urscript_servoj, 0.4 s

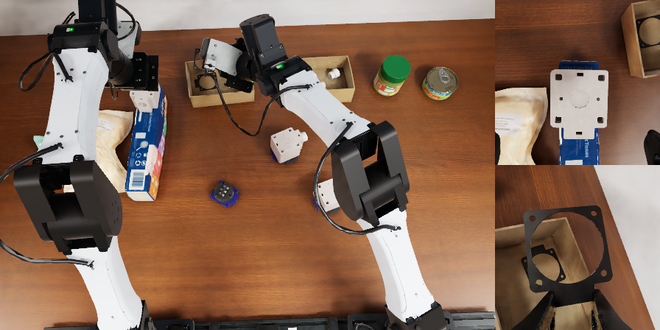R joints 27 143 120 -18 -16 -49, 572 85 120, 54 58 -62, 84 -29 46, 22. L joints 1 123 117 -64 2 5, 497 265 179, 35 -2 -94, -6 -100 0, 89. Camera 19 37 900, 36 0 -93, -3 -100 -1
servoj([0.4671, 2.4893, 2.0970, -0.3065, -0.2836, -0.8628]) # right
rq_move(196) # right
servoj([0.0220, 2.1433, 2.0370, -1.1147, 0.0318, 0.0911]) # left
rq_move(22) # left

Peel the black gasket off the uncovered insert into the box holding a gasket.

servoj([0.4598, 2.5534, 2.0826, -0.2823, -0.2629, -0.8480]) # right
rq_move(224) # right
rq_move(19) # left
